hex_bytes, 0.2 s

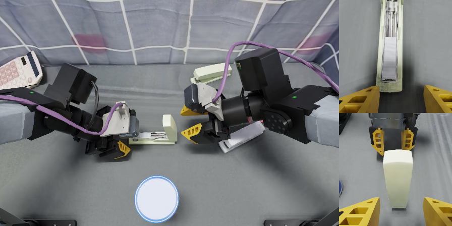R 37 449 179, -86 51 -2, -1 3 100, 40. L -108 523 163, 63 78 -4, 3 -7 -100, 41. Camera 554, 0 91 41, 100 0 0

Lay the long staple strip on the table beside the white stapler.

8068008008008008009127FB7FE8017F37F58028FE
